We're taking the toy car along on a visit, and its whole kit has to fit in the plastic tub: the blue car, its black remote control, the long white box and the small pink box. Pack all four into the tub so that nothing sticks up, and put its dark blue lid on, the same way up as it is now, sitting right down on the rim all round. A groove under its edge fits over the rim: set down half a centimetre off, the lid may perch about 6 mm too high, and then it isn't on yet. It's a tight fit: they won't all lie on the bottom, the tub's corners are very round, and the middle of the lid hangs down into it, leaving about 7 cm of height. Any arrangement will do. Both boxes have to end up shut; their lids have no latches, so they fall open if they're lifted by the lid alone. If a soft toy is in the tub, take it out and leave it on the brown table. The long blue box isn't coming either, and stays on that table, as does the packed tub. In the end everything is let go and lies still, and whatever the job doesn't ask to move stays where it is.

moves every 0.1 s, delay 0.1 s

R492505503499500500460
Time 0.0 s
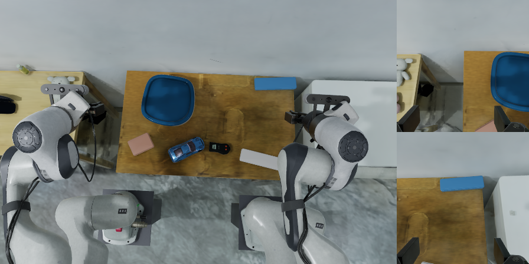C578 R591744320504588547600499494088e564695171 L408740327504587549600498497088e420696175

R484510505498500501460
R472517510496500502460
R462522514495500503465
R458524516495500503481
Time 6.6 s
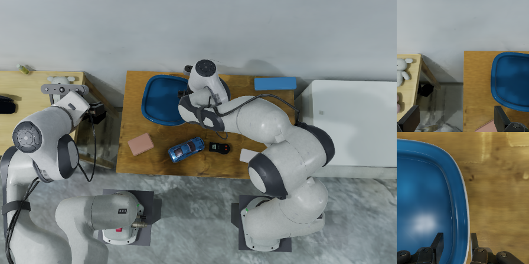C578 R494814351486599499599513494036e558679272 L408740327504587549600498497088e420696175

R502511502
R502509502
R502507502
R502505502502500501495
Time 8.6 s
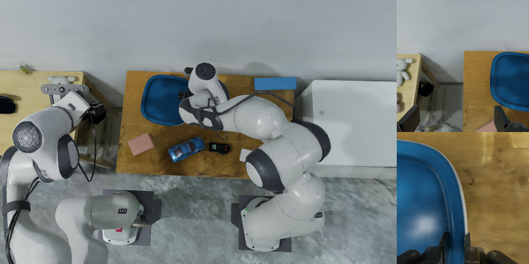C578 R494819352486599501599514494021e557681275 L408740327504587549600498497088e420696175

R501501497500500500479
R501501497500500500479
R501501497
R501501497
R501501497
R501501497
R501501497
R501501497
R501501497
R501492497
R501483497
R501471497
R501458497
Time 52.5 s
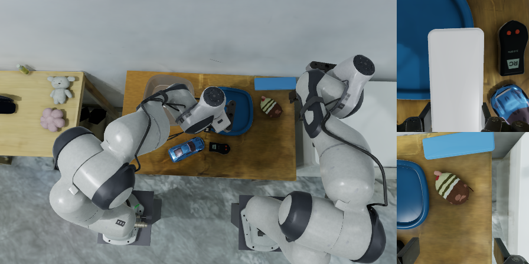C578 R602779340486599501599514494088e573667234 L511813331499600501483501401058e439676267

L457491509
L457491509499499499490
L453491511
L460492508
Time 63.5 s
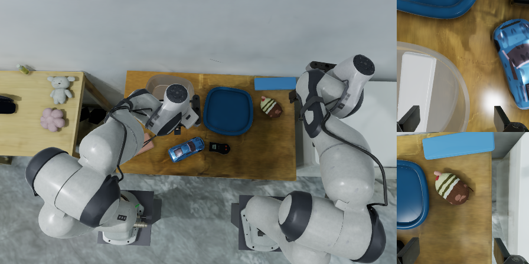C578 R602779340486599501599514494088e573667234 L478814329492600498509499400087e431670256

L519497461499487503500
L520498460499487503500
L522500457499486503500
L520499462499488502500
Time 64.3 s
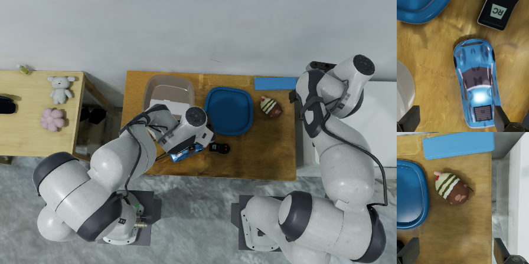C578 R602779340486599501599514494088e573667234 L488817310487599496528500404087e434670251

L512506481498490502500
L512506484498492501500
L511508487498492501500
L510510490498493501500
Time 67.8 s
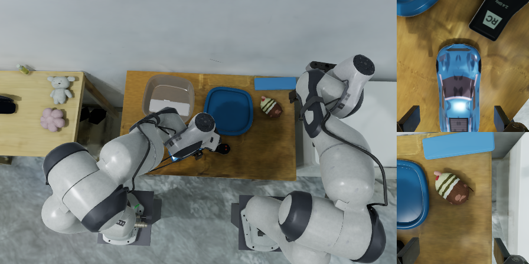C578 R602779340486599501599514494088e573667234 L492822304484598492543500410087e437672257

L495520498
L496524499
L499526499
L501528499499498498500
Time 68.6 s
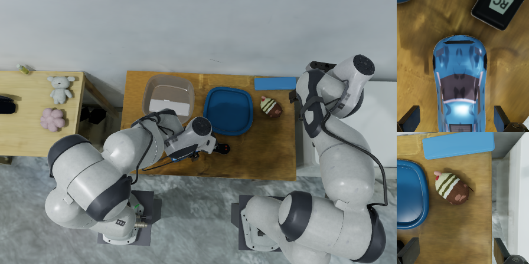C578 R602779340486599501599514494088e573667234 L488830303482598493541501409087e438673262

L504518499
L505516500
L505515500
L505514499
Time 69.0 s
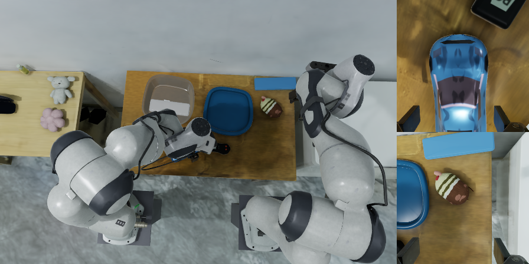C578 R602779340486599501599514494088e573667234 L487833303483598493542501409087e439675265

L505513499
L505512500
L505511500
L505511500
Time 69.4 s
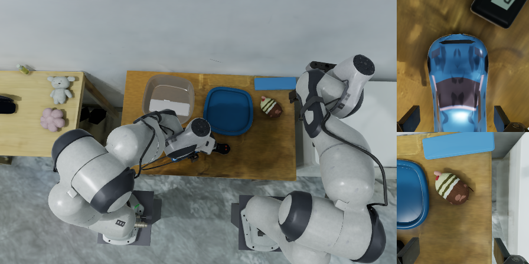C578 R602779340486599501599514494088e573667234 L487834302483598493542501409087e439675266

L505510500
L506510500
L505509499499498499491
L504507500499499499491
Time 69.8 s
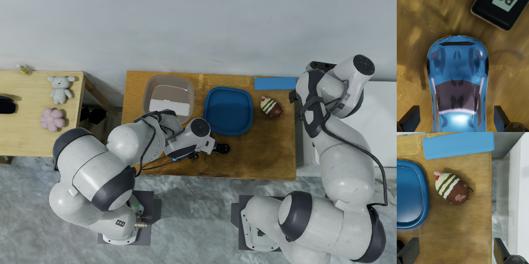C578 R602779340486599501599514494088e573667234 L488835302483598493542500409087e439676267

L503504501500499500488
L503501502
L502499502501500500492
L501498501
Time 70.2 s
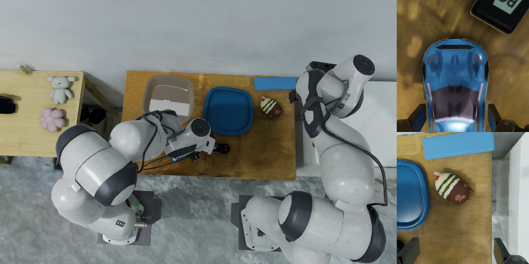C578 R602779340486599501599514494088e573667234 L489837302484598492543500410075e440677269

L499498501500500500491
L498499500500500500495
L498499500500500500460
L498499500500500500460
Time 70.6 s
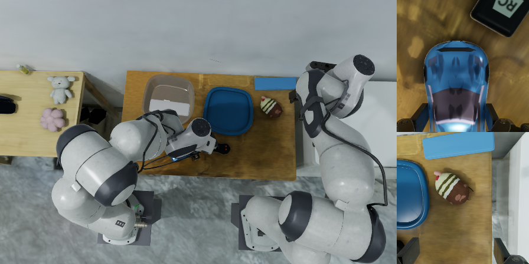C578 R602779340486599501599514494088e573667234 L489837302484598492543500410070e440677269

L498499500500500500460
L498499500
L498499500
L498499500
L498499500
L498499500
L498499500
L498499500
L498499500
L498499500
L498490500
L498480500
L498460500501503500490
L499442498501507500490
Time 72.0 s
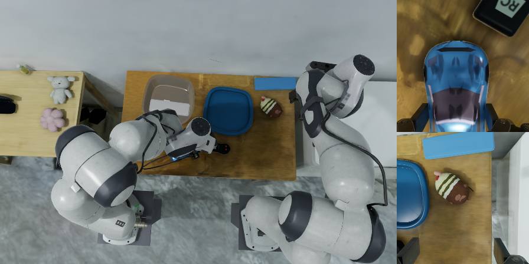C578 R602779340486599501599514494088e573667234 L489835303484598492544499410070e440676267

L497427505504512501490
L493420513506516501490
L488434524506516501490
L486452531505515500490
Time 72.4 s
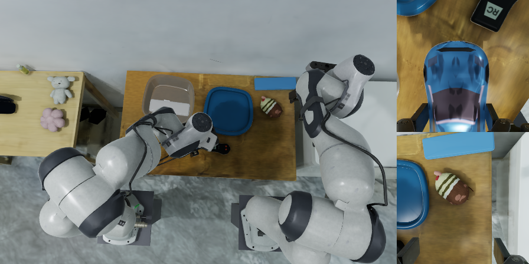C578 R602779340486599501599514494088e573667234 L488817307483598496533502406070e435670252

L485469536503513500490
L489485526500509500490
L490494531499509501490
L492497537500510501490
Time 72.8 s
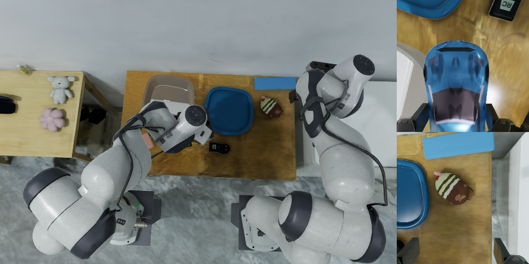C578 R602779340486599501599514494088e573667234 L483807316483598503522507403070e431668243

L493497546501511501490
L498500540501509500490
L499503542500509500490
L499504545500510500490
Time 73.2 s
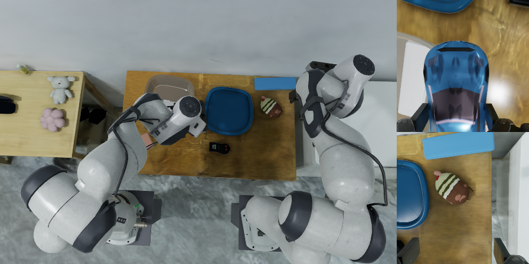C578 R602779340486599501599514494088e573667234 L478805325482598506514509401070e430669245

L497504550501511500490
L500504543500509499490
L499505544500509499490
L498504547501510500490
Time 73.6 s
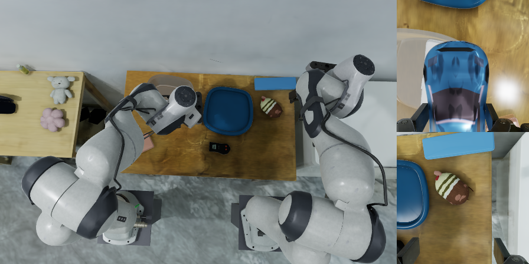C578 R602779340486599501599514494088e573667234 L475805336482598509507510401070e430669251

L497504552502511500490
L499504544501509500490
L499505541500508500490
L500505538500508500490
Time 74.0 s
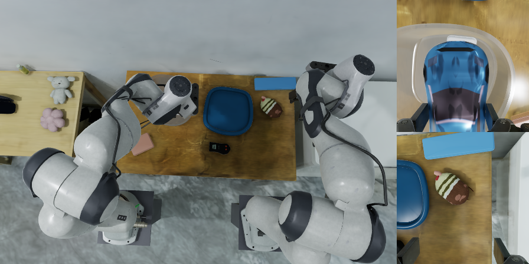C578 R602779340486599501599514494088e573667234 L471805347483598512499512401070e430671257

L501504536501507500490
L502504534501507500490
L502504530501506500490
L504504525500505500490
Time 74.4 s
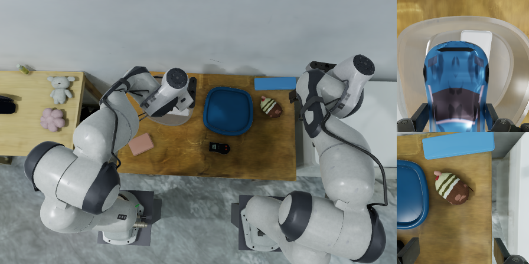C578 R602779340486599501599514494088e573667234 L469805355483598514494513401070e430672262

L504504522500505500490
L504504520500505500490
L504504520501504500490
L504504520501504500490
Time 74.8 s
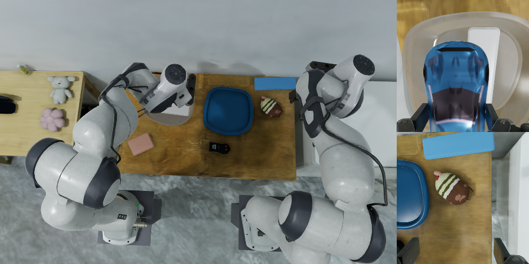C578 R602779340486599501599514494088e573667234 L468805359483598515491513401070e429673264

L504504520501504500490
L504505518500504500490
L505505515500503499490
L505505513
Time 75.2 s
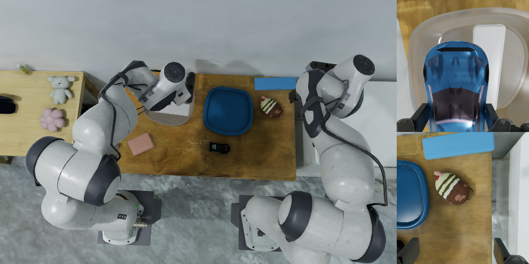C578 R602779340486599501599514494088e573667234 L468805361483597516489514402070e429673265

L506504512
L506504511
L507504510
L506504509
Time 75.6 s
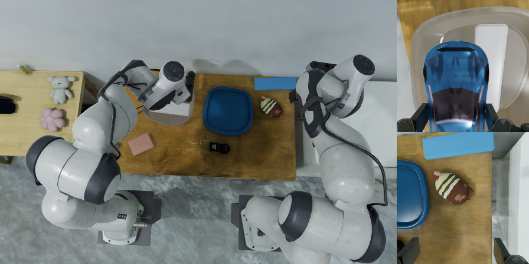C578 R602779340486599501599514494088e573667234 L468805362484597516489514402070e429673266

L504504506
L502502504
hold
hold
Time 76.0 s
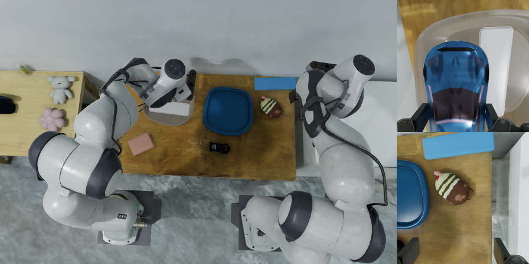C578 R602779340486599501599514494088e573667234 L469807365485598516488514402070e429674269

L500498498
L500498497
L500498497
L499498497
L499498498
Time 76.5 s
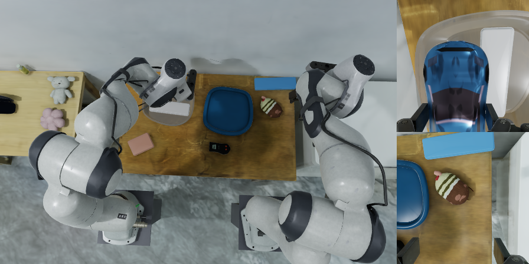C578 R602779340486599501599514494088e573667234 L470807365485598516487514402070e429675269

L498498498
L498498498
L498498498
L499498498
L499498498
L499499497
L498500497
L498500497
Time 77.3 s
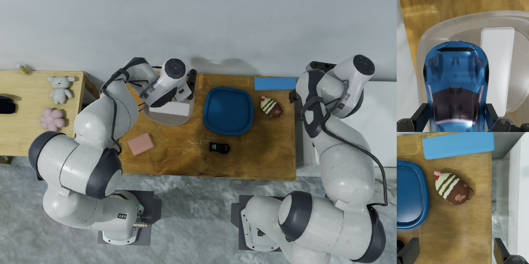C578 R602779340486599501599514494088e573667234 L469806365485598516487514402070e429674269

L499501498
hold
hold
hold
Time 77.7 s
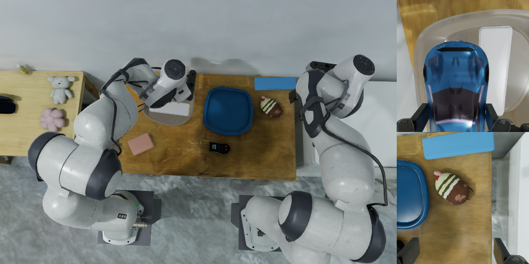C578 R602779340486599501599514494088e573667234 L469806364485598516487514402070e429674269

hold
L500509502
L499517504
L499530506
L501542509
L503550511
L504551511
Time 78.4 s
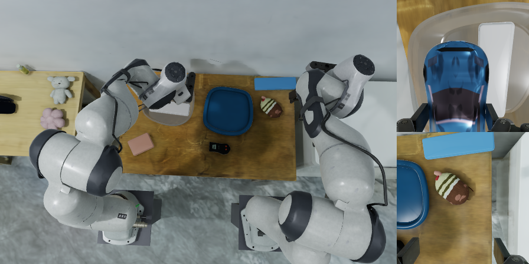C578 R602779340486599501599514494088e573667234 L468811364483597517487515402070e429676271

L506542511
L507533512
L508526513
L508519512
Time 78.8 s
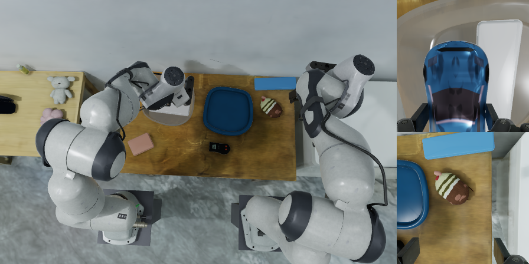C578 R602779340486599501599514494088e573667234 L467823365484598515487513402070e430680279

L508518511
L508518511
L507519511
L507519510
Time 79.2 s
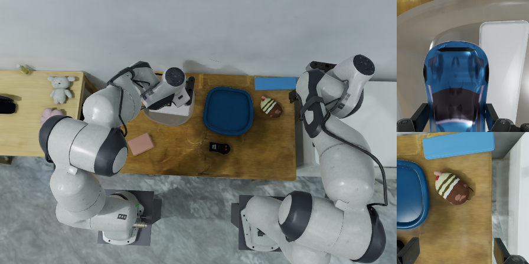C578 R602779340486599501599514494088e573667234 L467826365484598515487513402070e430681282

L506520510
L506519510
L506518510
L506515509
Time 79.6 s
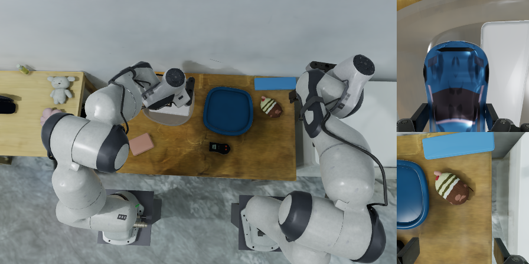C578 R602779340486599501599514494088e573667234 L467828366484598515487513402070e431683284

L506512509
L506511508
L506511507
L506511507
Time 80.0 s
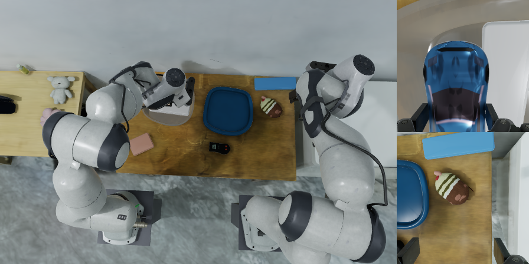C578 R602779340486599501599514494088e573667234 L468829366485598515487513402070e431684285

L506512507
L506511507500500500514
L505510504499500500506
L503507502499500500506
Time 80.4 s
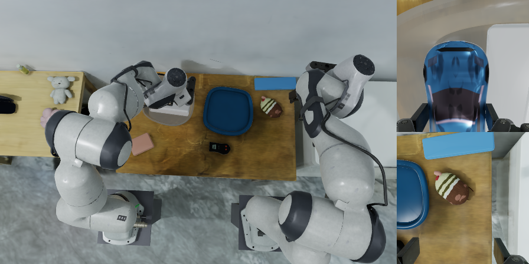C578 R602779340486599501599514494088e573667234 L469831368484597516487514402072e432685286

L500502501
L498498500
L497496499
L498496498
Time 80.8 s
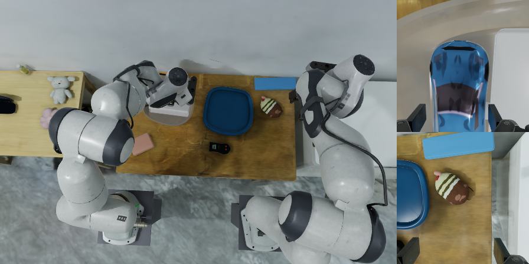C578 R602779340486599501599514494088e573667234 L470833369485598515487513402076e433687288

L498496498
L498496498
L498496498
L498496498
L498497497
L498499496
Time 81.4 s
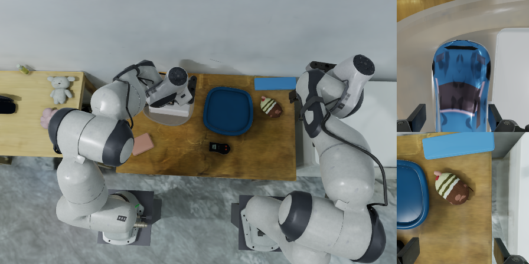C578 R602779340486599501599514494088e573667234 L470832369485598516488514402076e433686288

L498500495
L498501496
L498500497
L499500498
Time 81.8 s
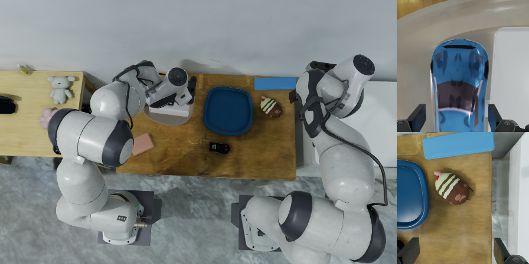C578 R602779340486599501599514494088e573667234 L469832368485598516487514402076e433686287

hold
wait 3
L500491499
L500483498
L500466495
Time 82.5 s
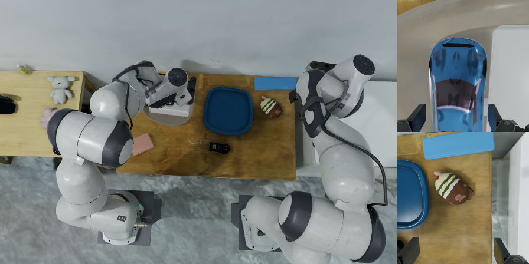C578 R602779340486599501599514494088e573667234 L469832368484597516488514402076e433685286

L501452492
L505444484499501500512
L509442478499501500512
L518462469498501500511
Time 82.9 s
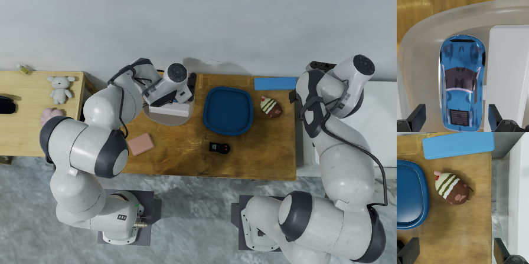C578 R602779340486599501599514494088e573667234 L469819367483597516488514402082e431680279

L526483463
L532501460497500499500
L536511460496499498500
L538513461496498498500
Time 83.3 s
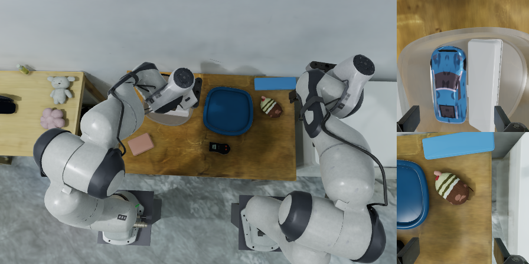C578 R602779340486599501599514494088e573667234 L475812357483597515486513402088e431675270

L539512463497498499500
L529508475498498499500
L530508475498498499500
L531509473497498499500
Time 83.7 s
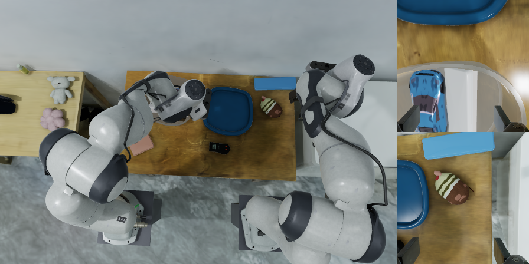C578 R602779340486599501599514494088e573667234 L484815347482598513486510402088e434675268

L536510468497498499500
L531509475497498498500
L533511473497498498500
L534512472496498498500
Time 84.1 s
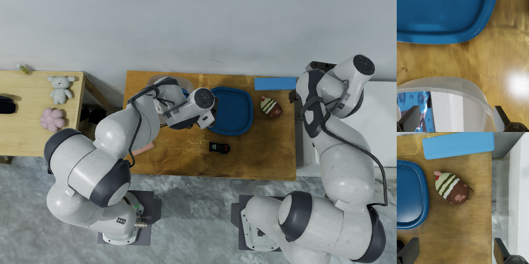C578 R602779340486599501599514494088e573667234 L491816339482598512486509401088e436675267

L538514468496498499500
L532513474496498499500
L535513473496498499500
L537513472496497498500
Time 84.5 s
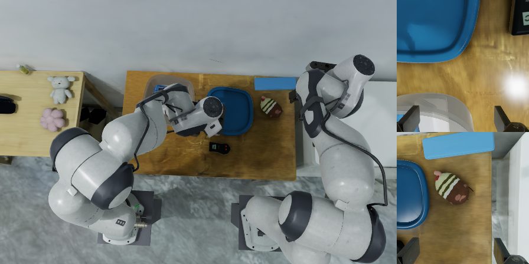C578 R602779340486599501599514494088e573667234 L498818331482598510486508401088e439675267

L541514469496497498500
L535512477496498498500
L537512475496498499500
L540512474496497499500
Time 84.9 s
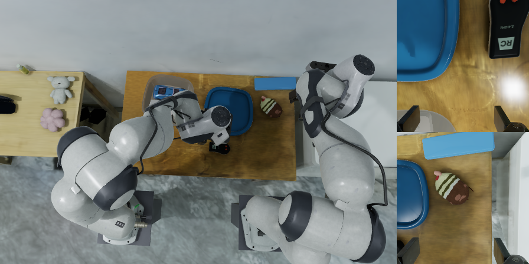C578 R602779340486599501599514494088e573667234 L505821322482598509486506401088e441676267

L543513470496497499500
L538512476496498499500
L536512477496498499500
L533511480496497499500
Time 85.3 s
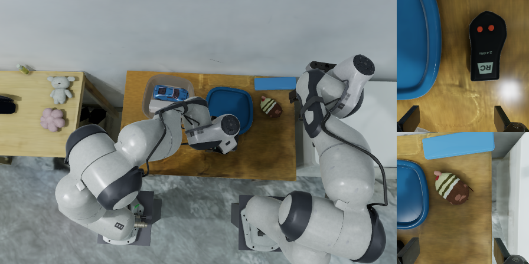C578 R602779340486599501599514494088e573667234 L512823315482598507486505401088e445678268

L532510481496497499500
L531510482496497499500
L529509484496498499500
L525508487496498499500
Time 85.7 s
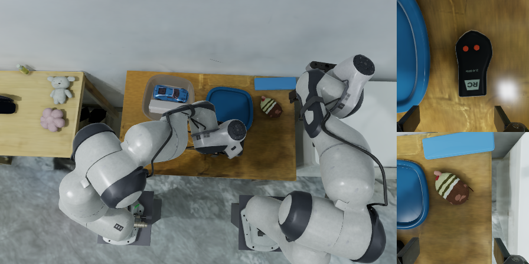C578 R602779340486599501599514494088e573667234 L517824310482598506486503401088e447679269

L522508489497497499500
L521507490497497499500
L521507490497497499500
L521507490497498499500
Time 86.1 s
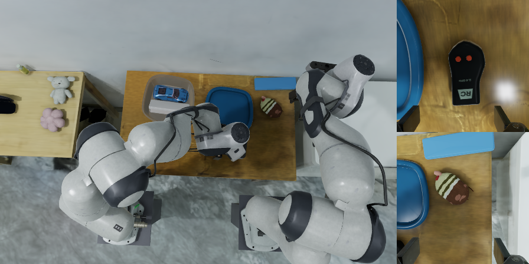C578 R602779340486599501599514494088e573667234 L520825307482598505486503401088e449680270

L522507490497498499500
L520507491497497499500
L518506493497497499500
L516506495497497499500
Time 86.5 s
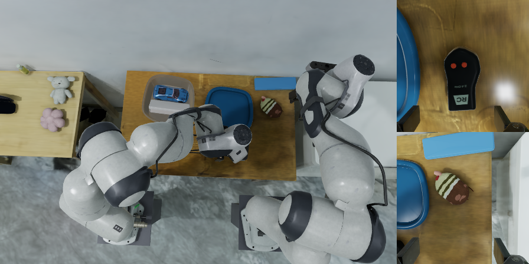C578 R602779340486599501599514494088e573667234 L522826305482598505486502401088e449681270

L515505496497498499500
L514505496497498499500
L514505496497498499500
L513505496498498499500
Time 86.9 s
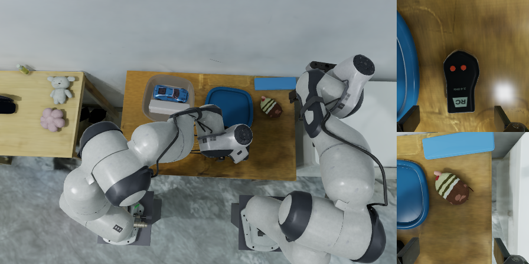C578 R602779340486599501599514494088e573667234 L523826305482598504487502401088e450681271

L509504497
L505503499
hold
L499499501
